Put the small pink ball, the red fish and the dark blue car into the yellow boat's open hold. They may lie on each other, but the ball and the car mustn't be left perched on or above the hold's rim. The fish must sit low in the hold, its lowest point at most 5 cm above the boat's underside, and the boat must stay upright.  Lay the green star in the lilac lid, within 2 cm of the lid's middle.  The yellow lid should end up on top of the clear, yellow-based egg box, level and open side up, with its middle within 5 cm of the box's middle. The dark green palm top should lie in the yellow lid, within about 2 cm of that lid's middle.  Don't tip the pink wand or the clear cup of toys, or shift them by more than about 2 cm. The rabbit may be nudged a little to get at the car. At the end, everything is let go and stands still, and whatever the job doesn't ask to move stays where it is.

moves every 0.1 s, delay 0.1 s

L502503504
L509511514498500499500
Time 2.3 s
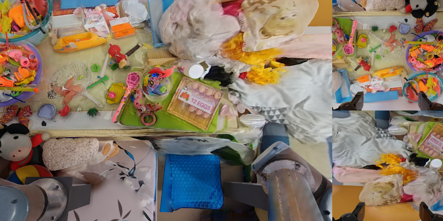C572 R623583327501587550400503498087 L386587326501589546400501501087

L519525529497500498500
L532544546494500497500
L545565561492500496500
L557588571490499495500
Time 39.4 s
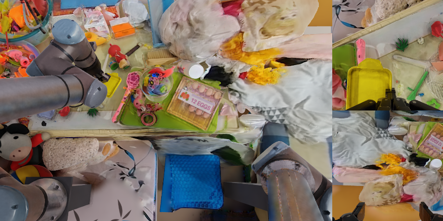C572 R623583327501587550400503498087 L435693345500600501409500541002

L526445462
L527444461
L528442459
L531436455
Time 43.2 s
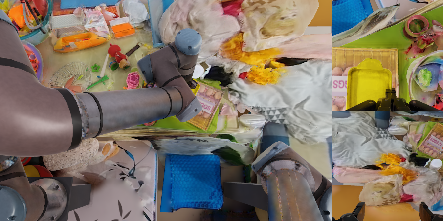C572 R623583327501587550400503498087 L522701340500600500411500545002

L528525496
L515514498
L508507499
L504503500
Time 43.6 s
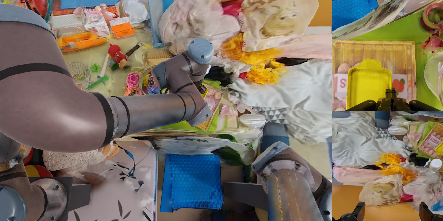C572 R623583327501587550400503498087 L528707340500600500411500545002

L502501500
hold
hold
hold
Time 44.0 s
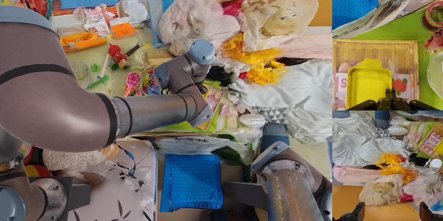C572 R623583327501587550400503498087 L529708339500600500411500545002

hold
L500503501
L501506502
L501510503
L502514503
L502515504
L502512503
L501512502
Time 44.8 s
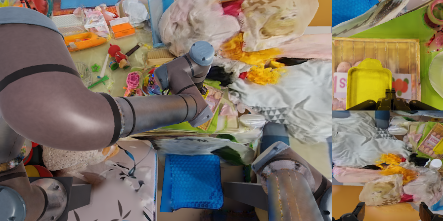C572 R623583327501587550400503498087 L530711340500600500410500545002

L501511502
L500511501
L500511501
L500510501
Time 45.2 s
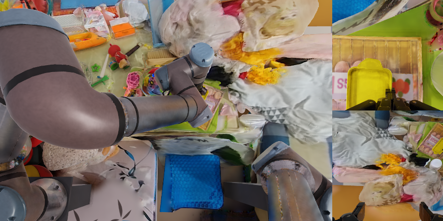C572 R623583327501587550400503498087 L530714340500600500410500545002

L500510501
L500509500
L500508500
L500507500
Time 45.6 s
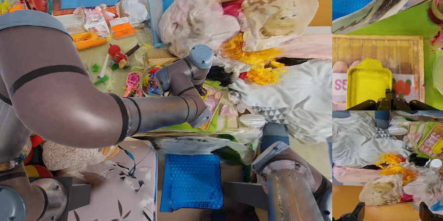C572 R623583327501587550400503498087 L530715340500600500410500545002

L500507500
L500506500
L499506500
L499506500
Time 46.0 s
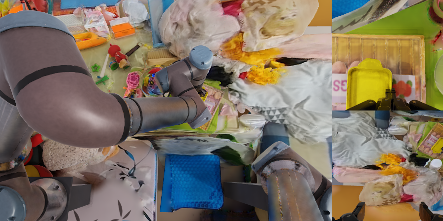C572 R623583327501587550400503498087 L530717340500600500410500545002

L500505500
L499505500
L499505500
L499505500
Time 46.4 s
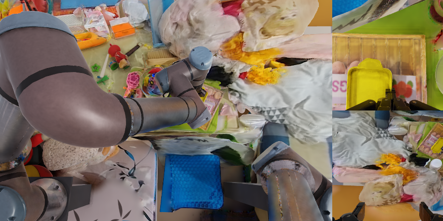C572 R623583327501587550400503498087 L530718341500600500410500545002

L499506500
L499506500
L499506500
L499505500
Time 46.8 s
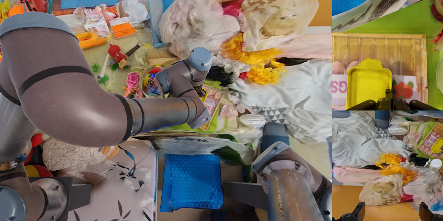C572 R623583327501587550400503498087 L530719340500600500410500545002

L499504500
L499503500
L500502500
hold
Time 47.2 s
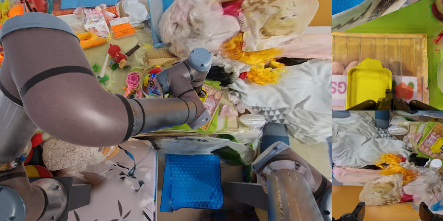C572 R623583327501587550400503498087 L530720340500600500410500545002

hold
hold
hold
hold
L500499500500500499515
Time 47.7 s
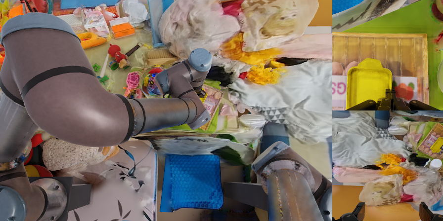C572 R623583327501587550400503498087 L530720340500600500411500545002

L500500500500500500515
L499500500500500500515
L499500500500500500515
hold
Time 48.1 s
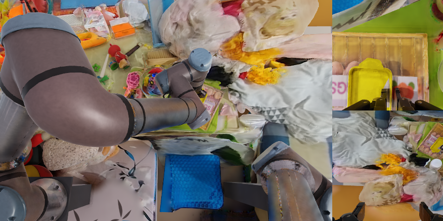C572 R623583327501587550400503498087 L530720341500600500411500545016

hold
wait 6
L501484500
L501469500
L487453498
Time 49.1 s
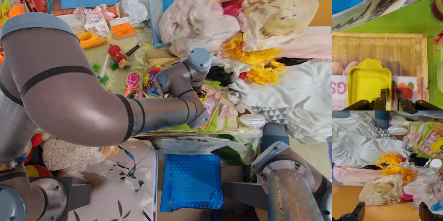C572 R623583327501587550400503498087 L530718341500600500411500545017

L475441497
L462433495
L454430494
L449428493
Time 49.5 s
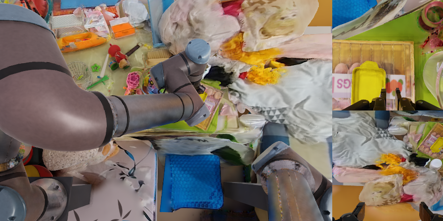C572 R623583327501587550400503498087 L524704340500600500411500545017

L447427493
L446427492
L446427492
L446427492
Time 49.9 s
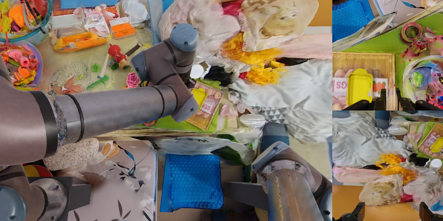C572 R623583327501587550400503498087 L512686338500600500411500545017

L446427492
L459445494
L472462496
L483479497
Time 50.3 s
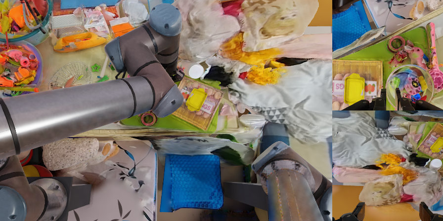C572 R623583327501587550400503498087 L500670337500600501411500545017

L491490498
L495496499
L498499499
hold
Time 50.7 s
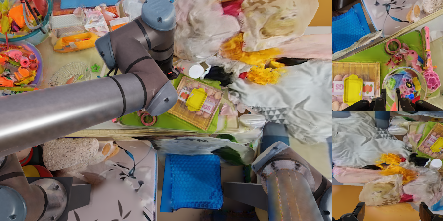C572 R623583327501587550400503498087 L498667336500600500411500545017

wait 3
L500502501500501500500
L497505501500503499500
L494510502500507499500
L489516503500512498500
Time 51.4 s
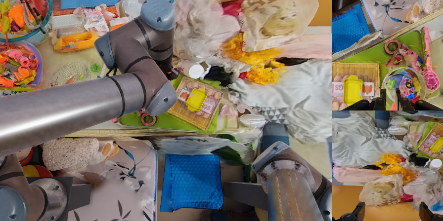C572 R623583327501587550400503498087 L498668336500600500411500546017

L485522503499517497500
L480528503499521496500
L475532503499525495500
L470536503500529495500
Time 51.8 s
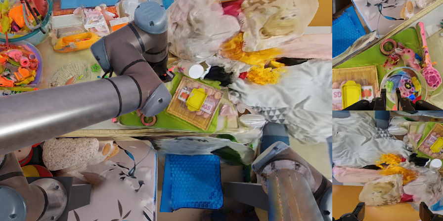C572 R623583327501587550400503498087 L494672337503600500417502556017

L466539502500532494500
L463540500501534494500
L460541499502536493500
L458540497502537493500
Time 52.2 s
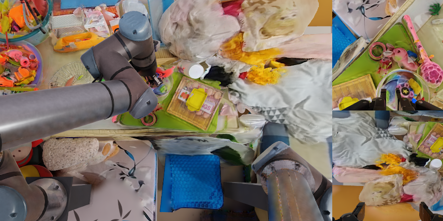C572 R623583327501587550400503498087 L485682337508600498438506578017

L457539495503538493500
L457537493504538493500
L457534491504537493500
L458531489505536493500
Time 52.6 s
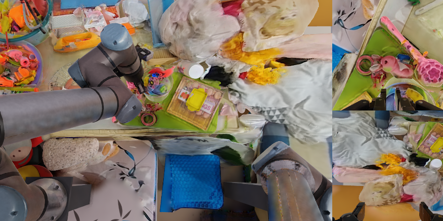C572 R623583327501587550400503498087 L476690336512599498462507592017

L460528488505534493500
L463525488505531494500
L467521489505528495500
L472517490505523495500
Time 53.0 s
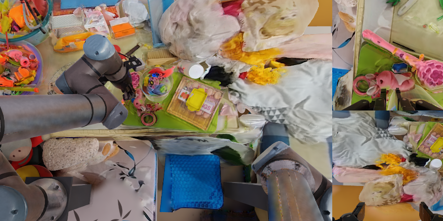C572 R623583327501587550400503498087 L466698333518598498493504600017

L477513491504519496500
L484509493503514497500
L490506495502509498500
L494504497501505499500
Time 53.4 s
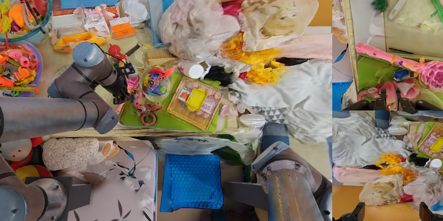C572 R623583327501587550400503498087 L461701331520598498508500600017

L497502499
hold
hold
hold
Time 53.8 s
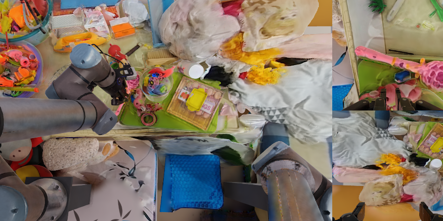C572 R623583327501587550400503498087 L460701331520598498510500600017

hold
hold
L501504500500500500540
L502508500500500500540
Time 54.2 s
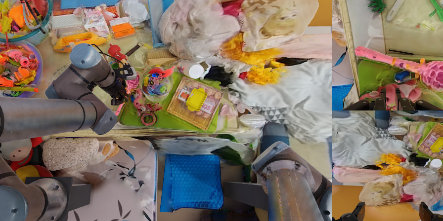C572 R623583327501587550400503498087 L460701331521598498510500599017

L503511500500500500540
L504514499500500500540
L504515499500500500528
L504516499500500500512
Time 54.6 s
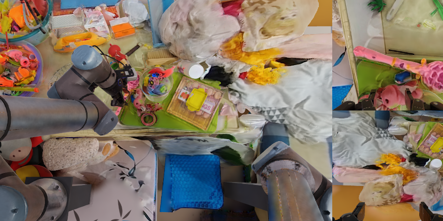C572 R623583327501587550400503498087 L460704331521598498510500599053

L504516499
L504516499
L504516499
L504516499
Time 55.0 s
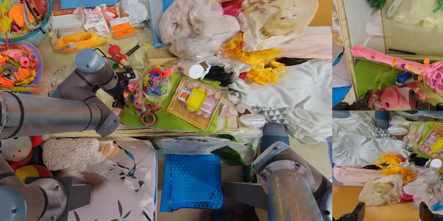C572 R623583327501587550400503498087 L461708331521598498510500599061

L504516499
L504516499
L504513500
L504513500
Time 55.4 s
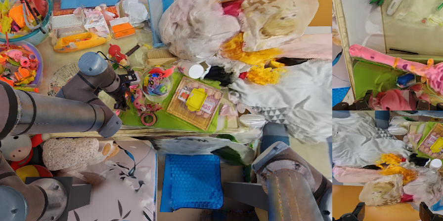C572 R623583327501587550400503498087 L462711330521598498510500599061

L504513500
L504514500
L504515500
L504514500
